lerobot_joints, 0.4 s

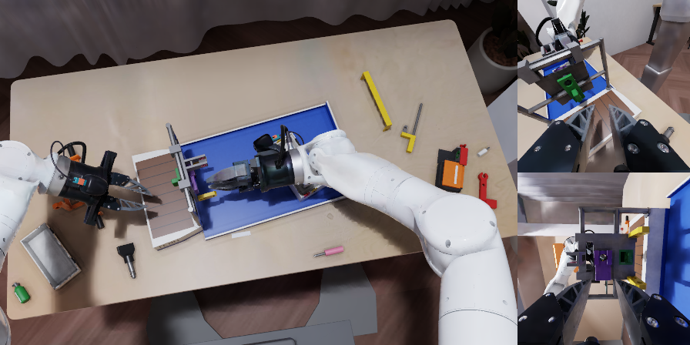R joints -26 -66 -20 -52 132 43 56, 440 67 142, -4 100 -1, 0 -1 -100, 38. L joints 14 -45 17 -47 -59 -42 -86, 433 222 130, -22 -77 -60, -91 39 -16, 18. Camera 172 15 999, 31 -4 -95, -14 -99 0
{"right_j1.pos": -25.6, "right_j2.pos": -66.0, "right_j3.pos": -19.7, "right_j4.pos": -51.6, "right_j5.pos": 131.7, "right_j6.pos": 43.1, "right_j7.pos": 56.4, "right_grip.pos": 44, "left_j1.pos": 13.9, "left_j2.pos": -44.5, "left_j3.pos": 16.8, "left_j4.pos": -46.7, "left_j5.pos": -59.2, "left_j6.pos": -42.1, "left_j7.pos": -85.8, "left_grip.pos": 21}

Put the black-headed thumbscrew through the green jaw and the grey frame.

{"right_j1.pos": -25.6, "right_j2.pos": -66.0, "right_j3.pos": -19.7, "right_j4.pos": -51.6, "right_j5.pos": 131.7, "right_j6.pos": 43.1, "right_j7.pos": 56.4, "right_grip.pos": 43, "left_j1.pos": 8.8, "left_j2.pos": -43.2, "left_j3.pos": 20.3, "left_j4.pos": -54.1, "left_j5.pos": -44.6, "left_j6.pos": -47.3, "left_j7.pos": -83.4, "left_grip.pos": 63}
